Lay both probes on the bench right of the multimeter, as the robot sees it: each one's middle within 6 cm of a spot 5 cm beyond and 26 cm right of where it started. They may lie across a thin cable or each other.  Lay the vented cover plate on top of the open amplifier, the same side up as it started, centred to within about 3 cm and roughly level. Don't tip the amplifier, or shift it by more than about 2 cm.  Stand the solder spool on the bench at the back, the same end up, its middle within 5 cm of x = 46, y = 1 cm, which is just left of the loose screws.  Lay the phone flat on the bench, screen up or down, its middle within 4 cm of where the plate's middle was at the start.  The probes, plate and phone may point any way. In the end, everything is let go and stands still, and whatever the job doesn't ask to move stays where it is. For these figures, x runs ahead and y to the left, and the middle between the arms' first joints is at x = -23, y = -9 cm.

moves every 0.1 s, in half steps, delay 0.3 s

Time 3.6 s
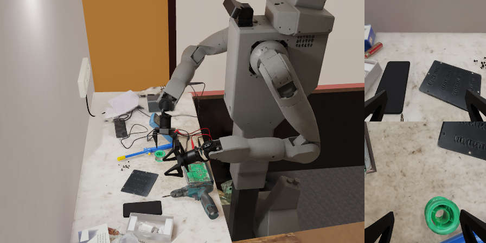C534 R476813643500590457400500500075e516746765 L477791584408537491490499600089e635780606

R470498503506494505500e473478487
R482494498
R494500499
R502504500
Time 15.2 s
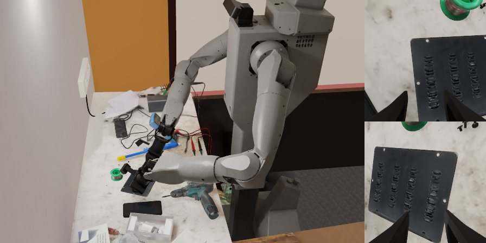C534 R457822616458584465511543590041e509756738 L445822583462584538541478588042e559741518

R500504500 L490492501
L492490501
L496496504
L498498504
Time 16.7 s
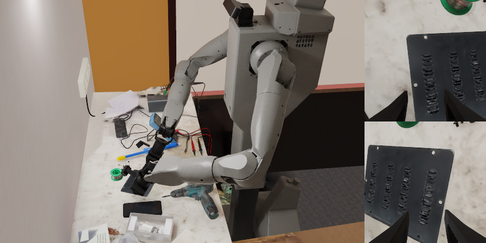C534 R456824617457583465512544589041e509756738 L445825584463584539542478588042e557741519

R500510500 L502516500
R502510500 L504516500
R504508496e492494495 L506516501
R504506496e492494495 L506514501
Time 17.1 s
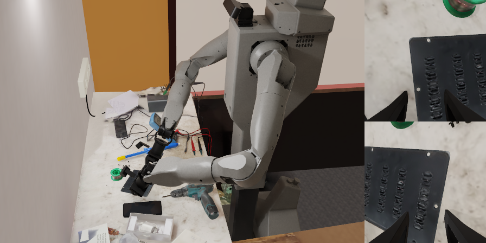C534 R455826617456583466512543589041e509757738 L444826584462584539542478588042e556741520

R504504496 L506512501e496494498
R502502496 L506508501e496492496
R502502498 L506508499
R502502498 L506506499
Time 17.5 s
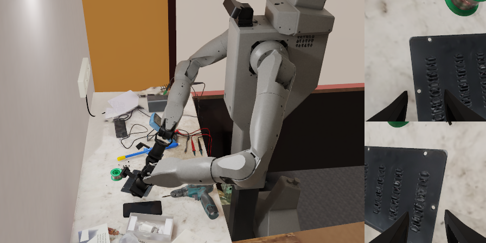C534 R455827618456583466512544589041e509756738 L444828584461584539542478588042e556742520

R502502496 L506506499
L504506498
L504506498
L504506498
L504504498
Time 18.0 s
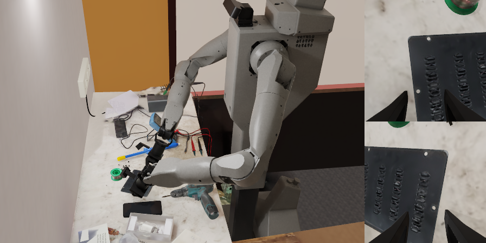C534 R455827617456583466512543589041e509756737 L444828584462584539542478588042e555741520

L504504500
L504504498
L504504500
L504504500
L502504500
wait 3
R500504500 L502500502
R500506500 L500498502
R500506500 L503500508
R502506500 L503498514
R502506500 L504498519
R500504500 L506498523
R502506500 L507500527
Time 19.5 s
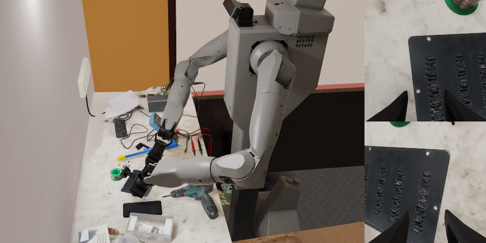C534 R455827617456583465512544589041e508756737 L444828584461584539542479588042e556741520

R502506502 L507500527
R500504500 L511500533
R500504498 L512498539
R499500494 L512498539504502496500
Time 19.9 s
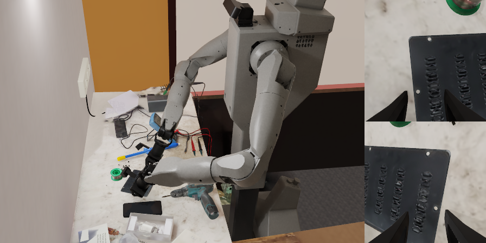C534 R455827617456583465512544589041e508756737 L444828585460584536541481589042e556741520

R499494492 L510496537
R497488488 L509496533506502499500e490496501
R495480485 L509494531506504499500e490494499
R494464481496498502500 L507482529508506497500
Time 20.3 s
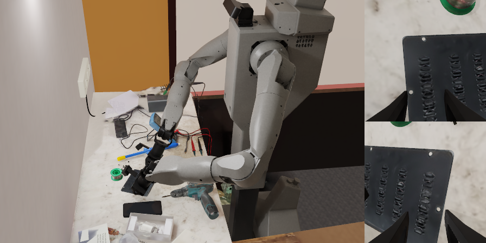C534 R455827616456583466512543589041e508756736 L445828587460584536540482590042e556742520

R494450477492496503500 L507472529510506497500
R494436479487496505500 L507452529510506497500
R488420481483496508500 L501434528512506497500
R483408484483494510500 L497422530514506499500
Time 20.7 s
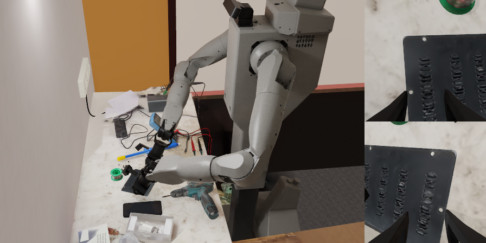C534 R456827616458584467513542590042e508756736 L445828587460585535540482590042e555740520

R481406486483494510500 L493412533514508499500
R485432486485496509500 L499438534512508499500
R487458487489498507500 L499464534512506501500
R491474487493500505500 L502478536512504499500
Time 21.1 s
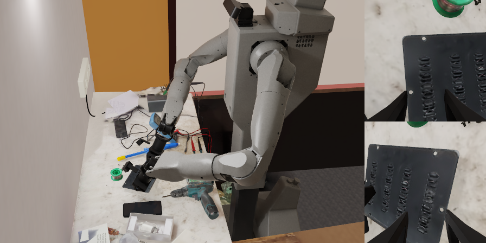C534 R457818615458582461510547588043e507754739 L447821587462585537541480589042e556737517

R491476487496500504500 L507484535510504497500
R491474487496500504500 L505484535510504499500
R491474485493500505500 L503482534510504501500
R491476485493498505500 L503484530508504499500
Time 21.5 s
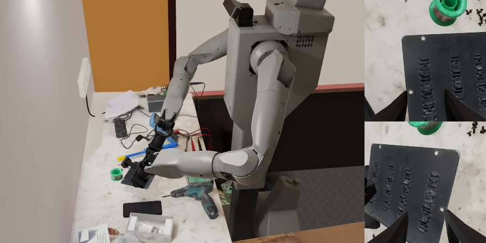C534 R456814615458580458509550586043e507753742 L446816587462584538541479589042e556735516

R491476485493498505500 L503486530508504499500
R491476485493500505500 L503486530508504499500
R491476485493500505500 L503486530508504499500
R493476485494498503500 L503486530510504499500
R493478485494498503500 L503484530510504499500
R493478485494500503500 L503486530508504499500
R491476485493500505500 L503486530508504499500
R491476485493498505500 L503486530508504499500
R493478485494498503500 L503486530508504499500
R515478489494494503500 L527484535510500499500
R535476493493490505500 L552484539510494499500
R552480499494486503500 L576488542510492499500
R558484500494484501500 L586494543510492497500
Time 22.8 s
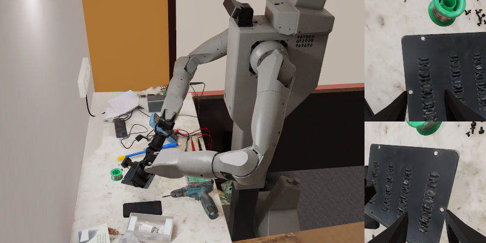C534 R457813616458580458508550586043e507753743 L447815587461584537540479589042e559735515

R550482499494484503500 L578492542510492497500
R550480499494484503500 L574488542510492499500
R554478499494484503500 L574484543510492499500
R555480497494486503500 L574484543510492499500
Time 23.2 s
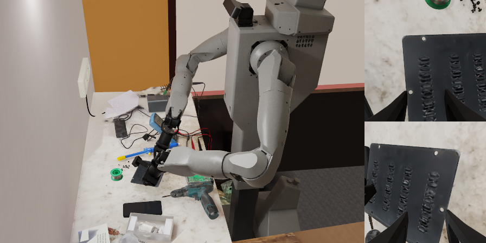C534 R467814618461581455501549587043e509752747 L459816589458584534533479592042e566734512

R557482496492486503500 L576486542510492499500
R557480496492484503500 L578486544510492499500
R557480496492484501500 L576488544510492497500
R557480496494484501500 L576488546510492497500
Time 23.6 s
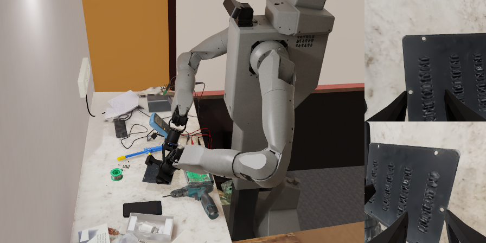C534 R477813621465581452493549587043e511751753 L472815591454584530524480595042e574731509

R559480496492484503500e524510520 L576486544510492499500
R559480494492484501500e528512521 L574484543510494501500e541498496
R565484494492486499500 L576486546510492499500e540500498
R567482495492484499500 L582488546510490499500
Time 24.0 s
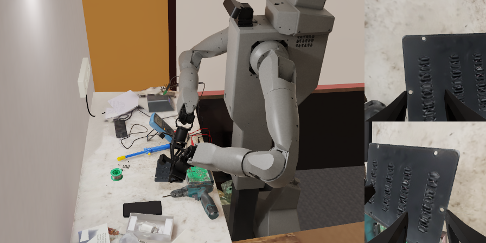C534 R488813623470580449484549586043e514750758 L486815593452584525515480597042e581729506

R565480494492484501500 L576486546510492501500
R561478494490484501500e530512519 L570484545510494501500
R563478492490484501500e536518518 L568482543510492501500
R565484490490486499500 L562484542510494501500
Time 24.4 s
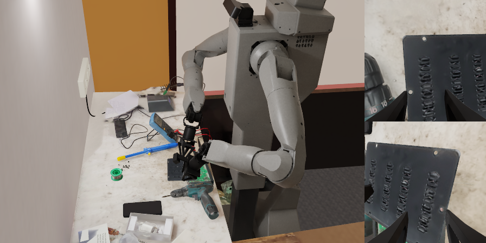C534 R501814627475581447475548584043e519752762 L502815596450584520504479598043e589727505

R555494489492488497500 L548494541510496503500
R542498486492488499500 L530500537510498505500
R523510490490494499500e533520507 L514508525510502505500
R512524497490496499500e541524510 L502514518510504503500
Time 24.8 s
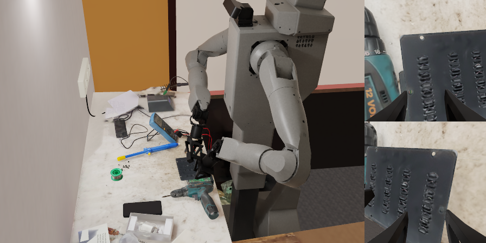C534 R510814628479581445469548582043e524753766 L515816598449585516497479598043e593726504

R514524503492498497500 L493508513510504505500
R513514507 L489500507508502505500
R503498508 L490496499504502504500
R501498514e519502514 L491494493e510492497
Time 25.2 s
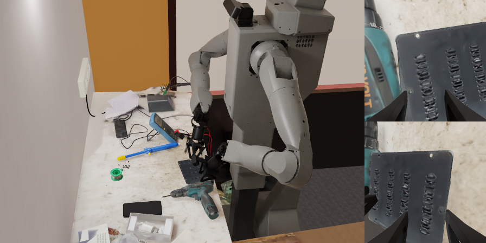C534 R512818629480579441465550579043e528755767 L519820599449584517496477597043e595726505

R498494520e522500518 L493490485
R502494524 L498490478
R495474528 L493470473
R485462533 L485456468
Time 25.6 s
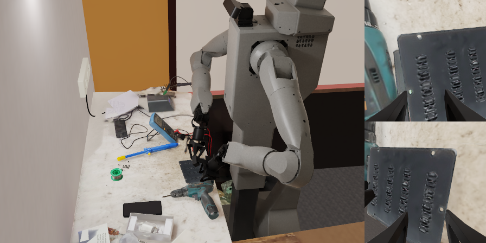C534 R513818630482577439465553577043e531755770 L519820600448583521497473596043e597725504

R473442531 L475438471
R463432529504504502500 L463424470
R470454519504504504500 L468448475
R483484512 L480478480496500504500
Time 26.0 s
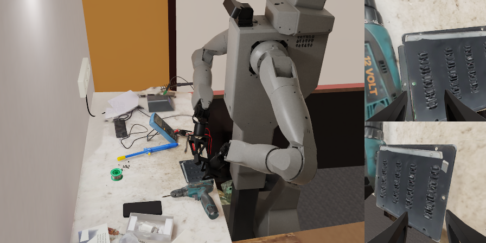C534 R515813633485577438465555576043e532753773 L521815598449583523497472596042e598720502

R495502510 L487498485
R497504510 L491498487
R495504510 L489496489
R497502506 L489496489
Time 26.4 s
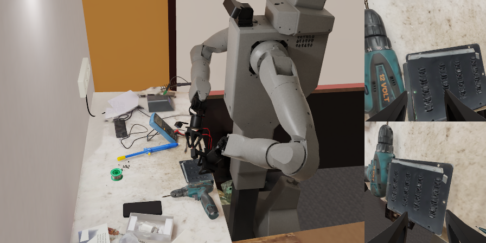C534 R510804635483576438465554576043e530750776 L517806596448582523498472596042e597714500

R498502504 L491498491
L495500493
L496500496
hold
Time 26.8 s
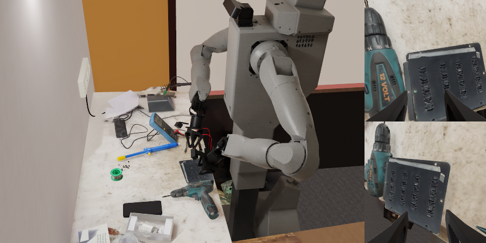C534 R510805635483577439465553577043e530750776 L517806596448582523498472596042e597714500

hold
R501502508502492504524 L483500490498500500540
R504504517503484506524 L470502483496498498540
R505506527505474511514 L448500473494498497533
R499502532507470515500 L439502468494498497514
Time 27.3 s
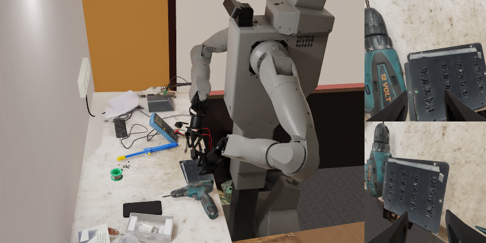C534 R510805636482577439465552577047e530749776 L517807595448583522498473596049e597714500

R495502534507470515500 L433502469494498497505
R497500532505470515500 L433504467494498495500
R498498520503482510500e509490515 L453500483
R500500522505482511500e513494515 L454500481496500498500
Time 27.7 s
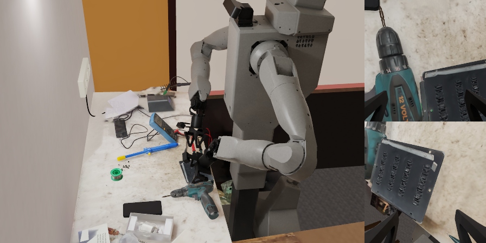C534 R512808642488579440445545570065e530745780 L506808587451585517496478598089e594716501

R508504523505474511500 L446504475494500495500
R516506520504480504500 L457502484
R504504522505480509500 L448500479496498500500
R496498524505474515500 L446504475496500496500
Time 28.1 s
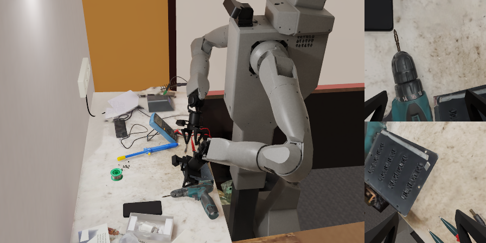C534 R511808646490580441432538563065e531741783 L497808583453587514495482598089e591718501

R494498518503482510500e509494511 L456504482
R498502520503482508500e513496511 L450498481496498500500
R510510523505474509500 L446502477494500495500
R516514524508480505500 L455502488
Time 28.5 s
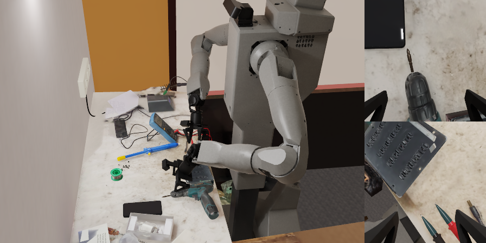C534 R513810651494582443420531552065e531738786 L488809577455589511494485599089e587722503

R498506520505480511500 L449500483498498498500e481530514
R490504519503474514500 L446504477496500496500e476534518
R492504517503482508500e505494507 L459508484
R494508521505482509500e509498507 L461512486496498496500
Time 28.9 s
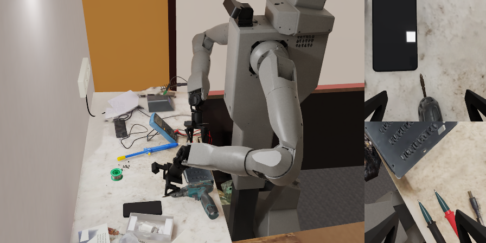C534 R516812655498583444411524538065e533736788 L477809572458590507494489599089e582726505

R506516523507474511500 L450510479495500493500
R514518519506482505500 L453506485
R498510518505482509500 L451510485496498500500
R488508519505476515500 L453522483496500498500
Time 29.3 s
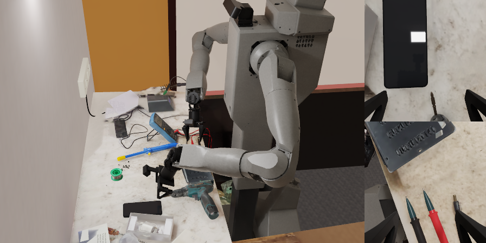C534 R517813659501585447404516522065e532734789 L469812566462592504492493599089e578730507

R490506515503482510500e510502505 L461524484496500498500
R493508511503486508500e518510504 L470522495498500498500
R505514515503484506500 L478526500498500496500e471508511
R520522518506484501500 L478528500e469506511
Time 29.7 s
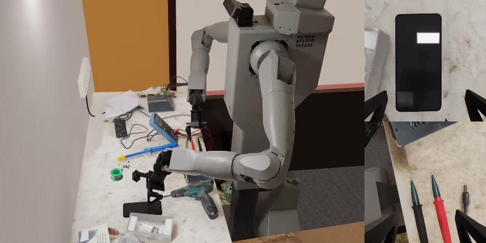C534 R517816662503587450401509510065e532732790 L460814560462593499491497600089e573734510

R503510512504488504500 L476516500498500500500
R491502505502492504500e514510501 L478504500
R488498501500494504500e518514502 L486508503
R501508506502496502500 L492514503
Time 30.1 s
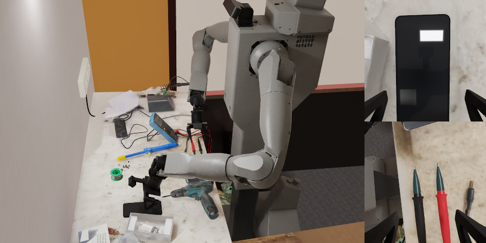C534 R519819665505588453400505499065e534733791 L457819559465594498491499600089e568736513

R523518512504494496500 L492514501500500498500e482496502
R509510509502492500500 L492514503e480492502
R495504506502492504500 L486506503
R494502503500494504500e512508501 L482500500500500502500
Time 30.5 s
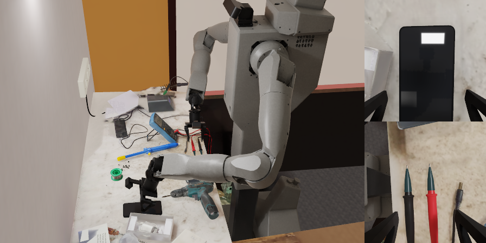C534 R518819666504588454400502494065e535734791 L455822558466594496491501600089e566737514

R494500501e514510501 L490502503
R504504500 L497502508
R514508503 L499502508
R504502500 L499502508
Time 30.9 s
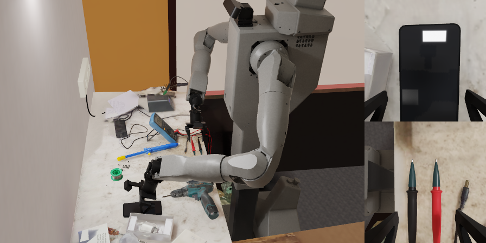C534 R515818666502589454400497491065e536734791 L453823557467594496491501600089e564736514

L499502508
L499500508
L499500506
hold
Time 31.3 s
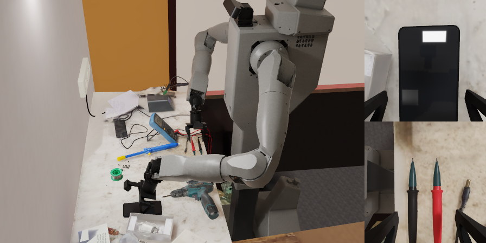C534 R517820667504589454400499490065e537735791 L453823557467594496491501600089e563736514

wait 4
L502518500
L502534500
L502534502
L508530503
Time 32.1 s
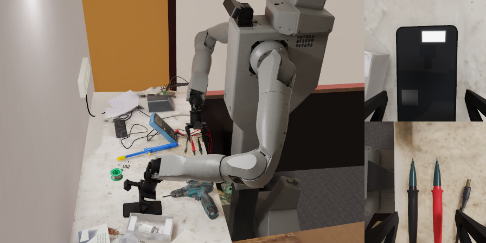C534 R517820667504589454400499490065e537735791 L453823558466594496491501600089e563737514

L504520500
L500512498
L500508498
L502508500e492492497
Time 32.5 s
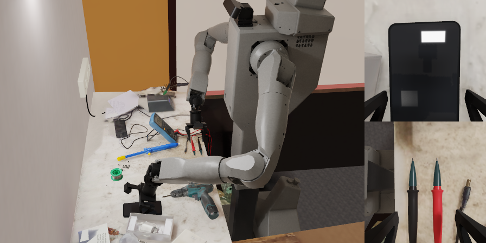C534 R517820667504589454400499490065e537735791 L453829558466594497491500600089e563739516

L502508500500500500479e492490497
L500502498500500500479
L500500498500498500489
L502502496500498498489
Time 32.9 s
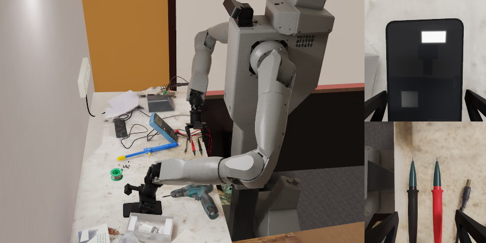C534 R517820667504589454400499490065e537735791 L453830558466594496491501600084e562739516

L502502498500498498489
L495482512
L488462523
L483446530
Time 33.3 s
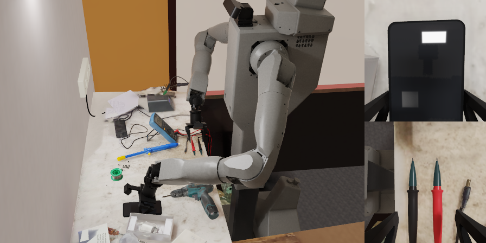C534 R517820667504589454400499490065e537735791 L453830558466594496491501600080e561738516

L474434538
L476450522
L483474504
L494492497
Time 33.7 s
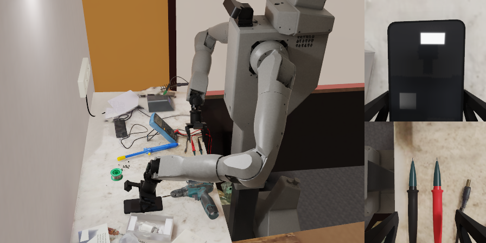C534 R517820667504589454400499490065e537735791 L452824563468595496490501599080e560737516

L498496498
L498496496
L496496496
L498496498
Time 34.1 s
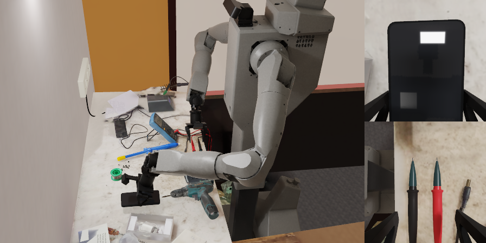C534 R517820667504589454400499490065e537735791 L451821564467594497490500600080e559737516

L498496500
L498498500
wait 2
L497500530500510502490
L494504560500520500490
L494506584502526500490
L493502594504526500490
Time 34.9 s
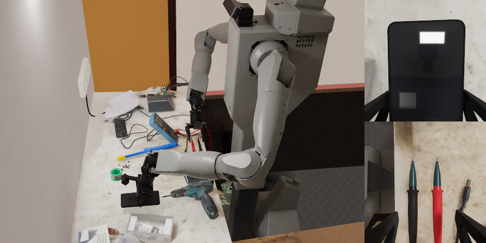C534 R517820667504589454400499490065e537735791 L450821564466594495492502600080e558738517

L493504588502526500490
L493500556502518500490e467492509
L491498553502516500490e465488509
L486492561500520502490
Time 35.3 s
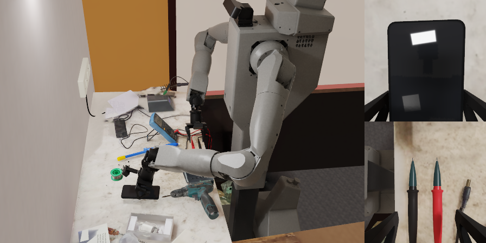C534 R517820667504589454400499490065e537735791 L450822580467594502510501599080e554739520

L483494569500524504490
L490498565504518500490
L496516558502514498490e462494518
L499534552500516500490e460494520
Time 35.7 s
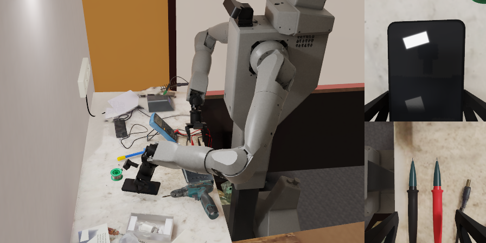C534 R517820667504589454400499490065e537735791 L448822591466594506523502597080e548739523

L491532531500512502490
L483522512
L490514503502498500514
L498506502500498500511e492494501
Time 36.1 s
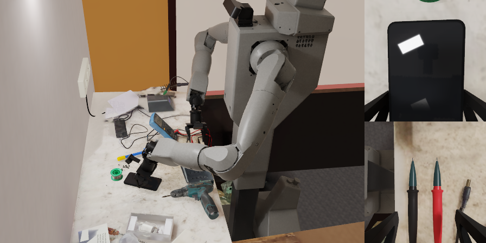C534 R517820667504589454400499490065e537735791 L449828600469595510534501594080e542739526

L500502500500500500508e492492499
L500500502
L502504500
L504506500
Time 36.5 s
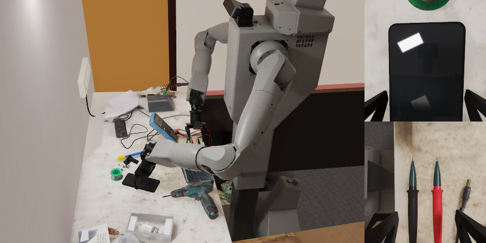C534 R517820667504589454400499490065e537735791 L447829601468594510533501594088e541740527

L504488500
L504470500
L504454496
L504444484e499458472
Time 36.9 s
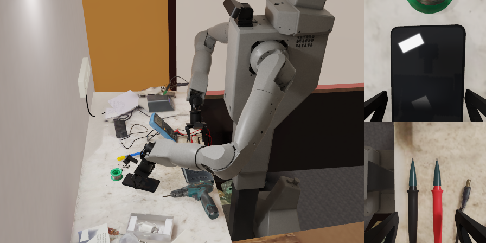C534 R517820667504589454400499490065e537735791 L447829601468594510534501594089e540739527

L502446478e497452472
L496446478
L496468483
L501492494
